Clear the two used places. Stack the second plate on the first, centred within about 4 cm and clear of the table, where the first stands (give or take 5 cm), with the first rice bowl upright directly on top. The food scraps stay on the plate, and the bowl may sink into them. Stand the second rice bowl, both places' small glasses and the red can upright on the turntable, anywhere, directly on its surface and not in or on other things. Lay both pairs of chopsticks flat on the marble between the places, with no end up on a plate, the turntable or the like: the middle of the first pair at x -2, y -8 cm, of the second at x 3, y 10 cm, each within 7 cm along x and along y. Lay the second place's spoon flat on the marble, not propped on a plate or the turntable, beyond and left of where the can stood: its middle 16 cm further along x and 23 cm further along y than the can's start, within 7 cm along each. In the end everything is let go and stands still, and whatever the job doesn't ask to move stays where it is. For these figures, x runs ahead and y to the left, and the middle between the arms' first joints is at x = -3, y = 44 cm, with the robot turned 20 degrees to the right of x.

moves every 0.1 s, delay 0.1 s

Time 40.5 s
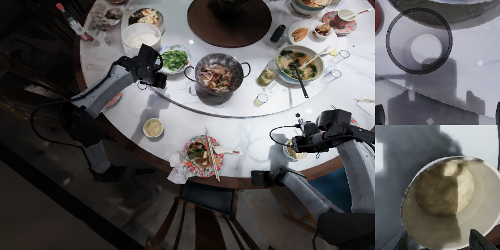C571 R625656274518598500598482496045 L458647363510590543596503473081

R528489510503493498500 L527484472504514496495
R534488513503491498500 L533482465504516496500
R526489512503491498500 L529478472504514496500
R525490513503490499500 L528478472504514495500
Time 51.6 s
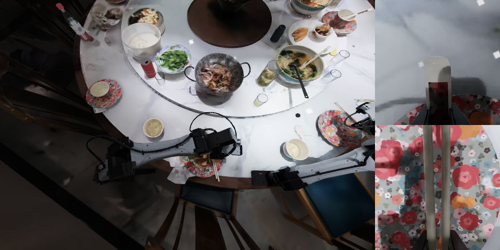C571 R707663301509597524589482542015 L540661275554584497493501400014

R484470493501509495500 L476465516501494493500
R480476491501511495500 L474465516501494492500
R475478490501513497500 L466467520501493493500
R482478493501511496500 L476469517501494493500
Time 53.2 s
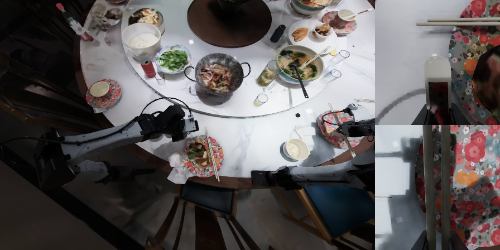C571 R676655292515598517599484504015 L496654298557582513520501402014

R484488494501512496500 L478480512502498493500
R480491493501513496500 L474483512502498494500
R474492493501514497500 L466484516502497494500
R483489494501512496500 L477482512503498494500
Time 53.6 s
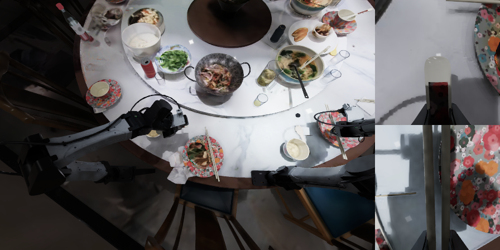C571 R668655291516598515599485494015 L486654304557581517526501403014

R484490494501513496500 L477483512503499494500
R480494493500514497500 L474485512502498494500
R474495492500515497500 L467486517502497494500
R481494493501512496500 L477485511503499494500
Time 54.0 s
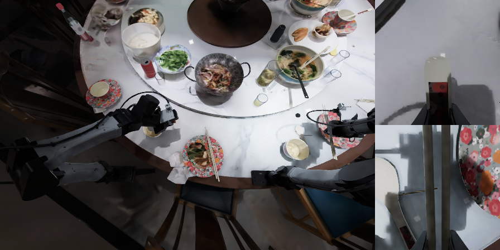C571 R661655291517598513597485483015 L475654310557580521533501405014

R482494493501513496500 L478486510503500494500
R479496493501514497500 L474488511503499495500
R475497493501515497500 L468489516503497495500
R482496493501513497500 L477488511503499495500
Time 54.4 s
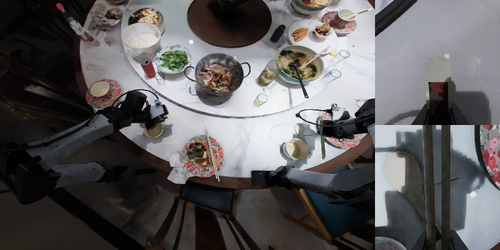C571 R653655290518598511595485474015 L464654316557579525538501408014

R483497493501514497500 L478489510503500495500
R480499493500514497500 L474490511503500495500
R475500493500515497500 L468491514503498495500
R483498494501513496500 L478489509503500495500
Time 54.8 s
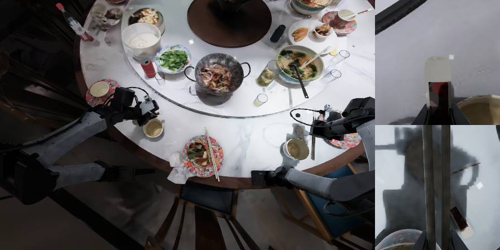C571 R645657289518598508592486464015 L453655322556578528544501410014

R484498495502514496500 L479490509503500495500
R481500495501515497500 L476491511503500495500
R476502495501516497500 L469494515503498495500
R484500495501514496500 L479494510503500496500
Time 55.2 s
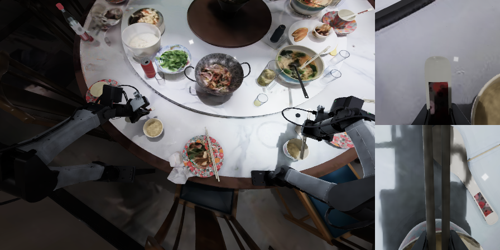C571 R636658289518598505588486455015 L442655327556576533549501413014

R485501495502515496500 L479498509502500496500
R483502496502515496500 L476500512501500496500
R477504496502516497500 L469502516501498496500
R485501497502514496500 L480498513502500496500
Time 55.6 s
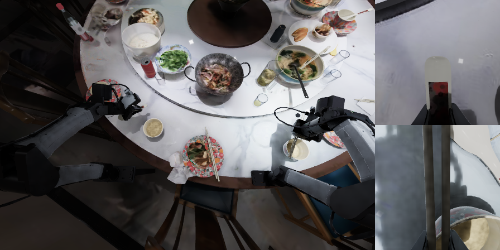C571 R628661289518598502583486446015 L432657331555576536554500416014

R486503497502515496500 L481493516504500496500
R484505498502515496500 L477492520505499496500
R480509497502515497500 L470493525505497496500
R487507497501513497500 L479490521505499496500
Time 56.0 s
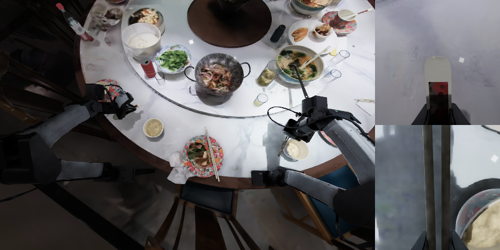C571 R621663289518598501577486437015 L421661335554576538559498419014

R493512496501511496500 L481493521506500496500
R496517497501509496500 L479497522506500496500
R497520498501507496500 L476502523505499497500
R501519498500506496500 L484505520506500497500
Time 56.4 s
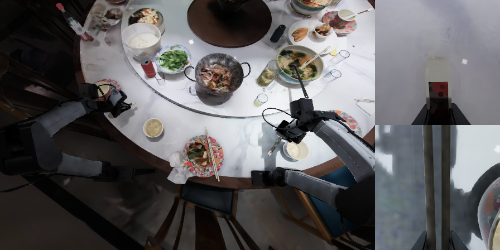C571 R616668288518598499571486431015 L412665339553575540563497422014

R503516498501504496500 L493505516507501498500
R505513498501502496500 L498504511505502497500
R505510498501501496500 L500506505503502497500
R505506498500501496500 L501504503502501497500
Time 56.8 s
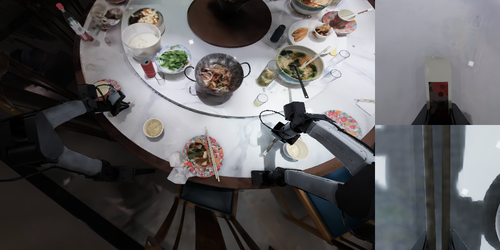C571 R615674288518598498568486428015 L408669344552574543564500423014

R505505498500501496500 L503503502502501497500
R505504499501500496500 L503503501502501497500
R505504499501500496500 L504504500501501497500
R505504499501500496500 L504504499500501497500
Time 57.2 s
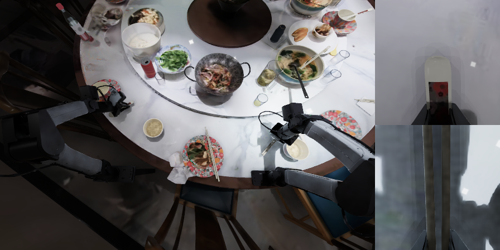C571 R615676288518598498567486428015 L407672344552573544564501423014

R505504499501500496500 L504504500501501497500
R505503499500500496500 L504502500501501497500
R505501499500500496500 L504500500501501497500
R505500500501500496500 L504497500501501497500
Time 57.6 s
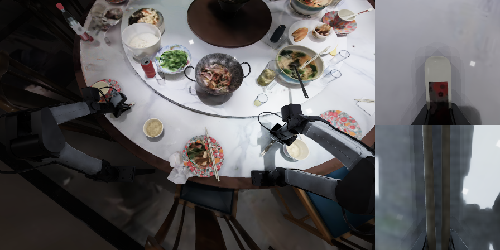C571 R615678287518598497567486428015 L407675344552573544564501423014

R506499501502500496500 L503496501501501497500
R506499500501500496500 L503496500501501497500
R505498499501500496500 L504496500501501497500
R505498499501500496500 L503496500501501497500
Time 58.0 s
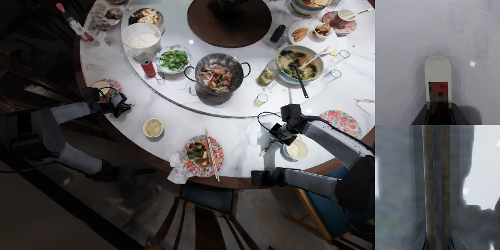C571 R615678288518598498567486428015 L407675344552573544564501423014

R505498499501500496500 L503496500501501497500
R506498499501500496500 L504496500501501497500
R505498499501500496500 L504496500501501497500
R505498500501500496500 L503496500501501497500
R505497501501500497500 L504496500501501497500
R504498501501500497500 L504496500501501497500
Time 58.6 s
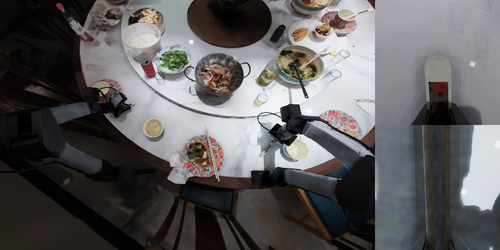C571 R615678287519598497567485428015 L407675344552573544564501423014

R504498501501500497500 L503496500501501497500
R504497501501500497500 L503496500501501497500
R504498501501500497500 L503496500501501497500
R504498501501500497500 L503496500501501497500
R504498501501500497500 L503496500501501497500
R504498501501500497500 L503496500
R504498501 L503497500
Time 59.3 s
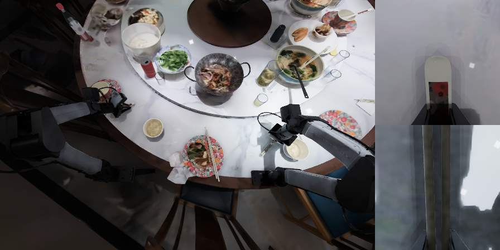C571 R615678287520598497567484428015 L408675344553572544563500423014

R503498501 L502497501
R502498501 L501498501
R501498500 L501498501
R501499501 L501498501
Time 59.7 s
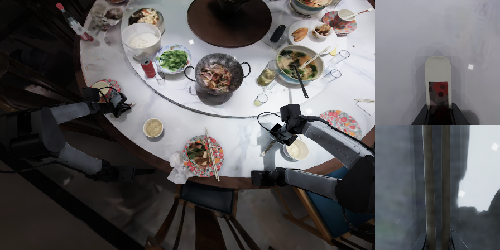C571 R616678287521598497567483428015 L408675344554572544563500422014

L501498501
L501498501
R500499500501500500515 L500498501500500500526
R500499500501500500515 L500498501500500500526
R500499500501500500509 L500498501500500500515
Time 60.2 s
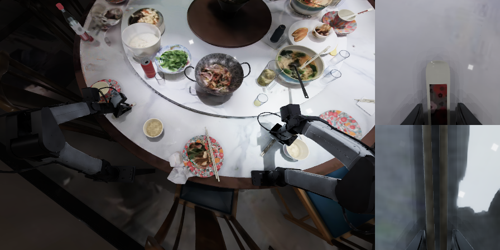C571 R616678287522598497567483428025 L408675344554571544563500422032

L500498501
hold
hold
R500489500 L500493502
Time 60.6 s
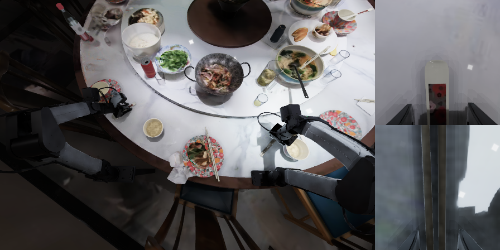C571 R616678287522598498567483428029 L408675344555571544563499422039

R500480500 L500487502
R498462502501499500500 L499475504
R496447510503498501500 L499464506504500501500
R483451512506494502500 L499456508506500502500
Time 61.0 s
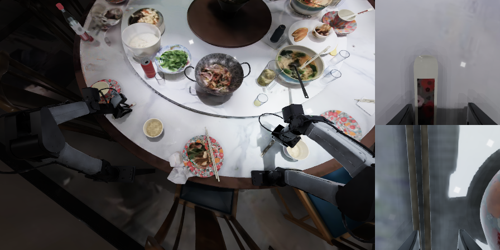C571 R616672284521598494567481429029 L409674342556573540563494423039

R471464510506490504500 L501454508506499502500
R464476503503489505500 L502458505504499502500
R459482502502489507500 L505464499501497503500
R456485501502489509500 L509469494498496504500
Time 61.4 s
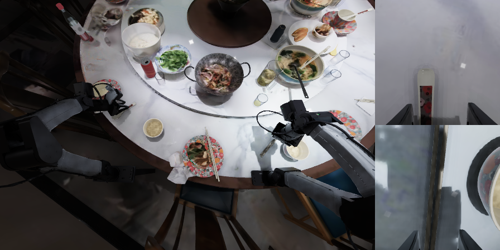C571 R607661284521598498576482438029 L409663341555573540563495423039

R453487500502489510500 L512471490497495505500
R452488499502489510506 L512475489496494506508
R451488498501489510506 L512478488495493506508
R451487496500490510500 L512481487495492506500
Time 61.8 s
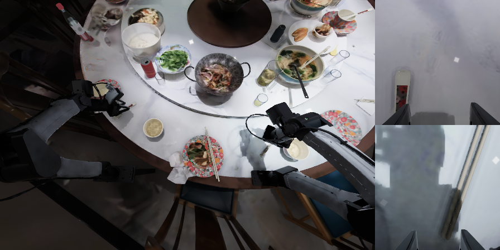C571 R594660282516599501587487452033 L414656335553577536565490425045

R450487496500490510500 L512482487495492506500
R450488495499490510500 L511483486494491506500
R450489494498490509500 L511484485493491506500
R451490493497489509500 L511484486494491506508
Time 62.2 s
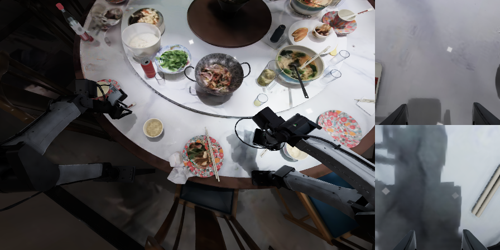C571 R579657280509600504594493466034 L419653328548583530569485429047

R450490493497489509500 L511482487495491507508
R450490493497489509500 L511481487495491506500
R449490493497488509506 L511482487496491506500
R448489493497488509506 L511482487496490506500
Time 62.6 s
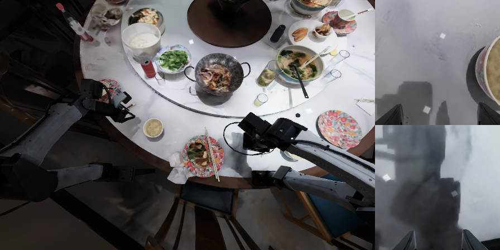C571 R566656277503600503598497481036 L424651321543588522573481435054

R448489493497488510500 L512482486495490506500
R448489492496487509500 L512483488496490506507
R448490491496487509500 L512485489496491506507
R449490492496487509500 L511487489496491505500
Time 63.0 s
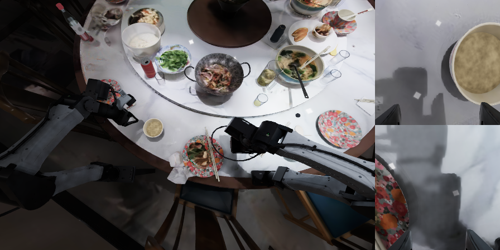C571 R551654274497600501600503496040 L429648314538591515577478441059

R462492494497490507500 L507489495499492504500
R467496495497491506500 L505494499501493503500
R469500495497492506500 L505497500502494503500
R469502495497491506500 L505499500502496503500
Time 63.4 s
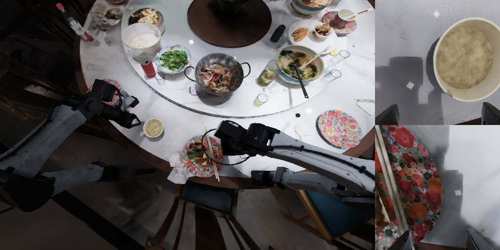C571 R541654273493600500600507505040 L433647310535593511581476446060

R472501495497492505500 L505501500502496503500
R475499496497493505500 L503502500502497503500
R479497497497494504500 L501503500501497503500
R483499498497496504500 L499504500501498503500
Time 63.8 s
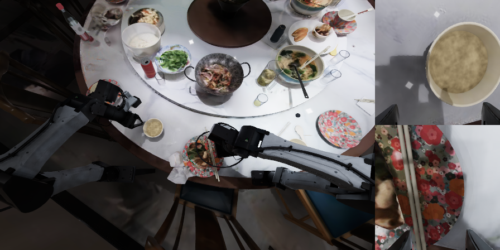C571 R535656271491600499599510511040 L435647310534593512582477448060

R485501498498496504500 L499506500501498503500
R486503498498497503500 L499507500501499503500
R489506497497497502500 L499508499501499503500
R491509497497497501500 L499509500501499503500
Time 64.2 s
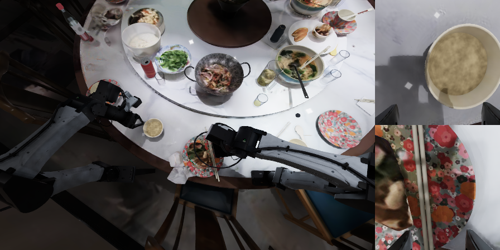C571 R532656272488599499598512512040 L436648310534593512583476449060

R493507496497497501500 L499508499501499503500
R496507495496497500500 L498506499500499504500
R498506494496497499500 L498505499500499504500
R498506494496498499500 L497504500501499503500
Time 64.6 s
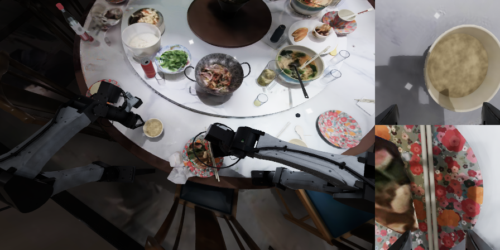C571 R531657272486599500598513513040 L436649310534593513582477449060

R498506495496498499500 L497504500501499503500
R498506495496498499500 L497504500500499503500
R498506495496498499500 L497504500500499503500
R498505495496498500500 L497504500500499503500
R498505495496498500500 L497504500500499503500
R498504496497498500500 L497504500500499503500
R498504496497498500500 L497504500500499503500
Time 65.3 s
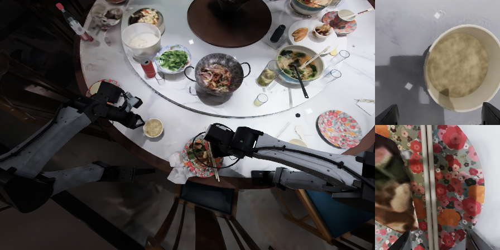C571 R531657272487599499598513513040 L436649310534593513583477449060

R499504497497498500500 L498504500500499503500
R499504497497498500500 L498504499
R499504497497498499500 L499503499
R499504497 L499502499
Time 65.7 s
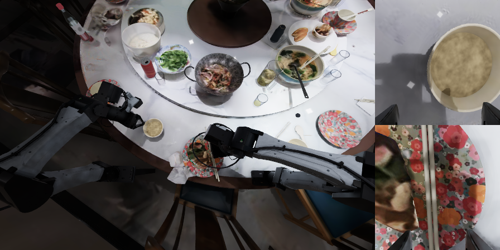C571 R531658272487599499598513514040 L436649310532594513583478449060

R499503497 L500502499
R499502498 L500502499
R499502498 L500502499
R498502498 L500502499
R498502498 L500502499
R498502498
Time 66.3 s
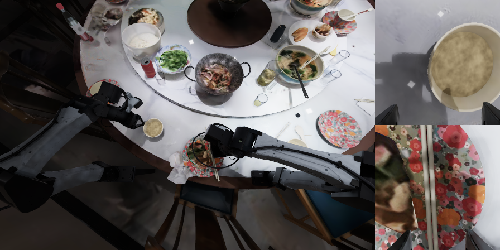C571 R531658272487599498598513514040 L435649310532594513584479449060

R498501498
R498501498
R499500498
R499500498
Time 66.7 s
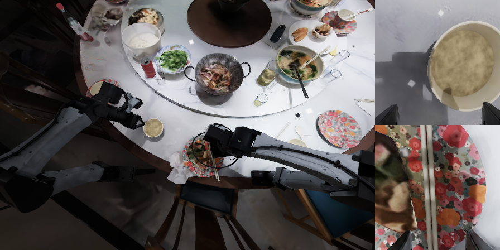C571 R531659271488599497598513514040 L435650310531594513584479449060

R499500499
R496508498 L502509501
R492516497 L504518502
R492529495 L507530501
R494538494 L508536501
R497538494 L509536501
